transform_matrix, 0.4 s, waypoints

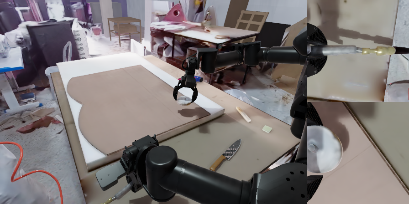R 549 -24 142, 8 5 -100, 85 52 9, 90. L 430 557 107, 26 -5 -96, 93 -27 26, 21. Camera 129 820 716, 52 -67 -53, -79 -61 0
right matrix: -0.523 0.849 0.076 0.549 0.852 0.521 0.050 -0.024 0.003 0.091 -0.996 0.142; gripper: 0.090
left matrix: 0.272 0.927 0.259 0.430 0.962 -0.270 -0.045 0.557 0.028 0.261 -0.965 0.107; gripper: 0.021

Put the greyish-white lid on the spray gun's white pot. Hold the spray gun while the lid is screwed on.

right matrix: -0.663 0.741 0.105 0.531 0.749 0.660 0.062 -0.024 -0.024 0.120 -0.993 0.159; gripper: 0.049
left matrix: 0.268 0.931 0.250 0.432 0.962 -0.273 -0.013 0.503 0.056 0.244 -0.968 0.107; gripper: 0.000
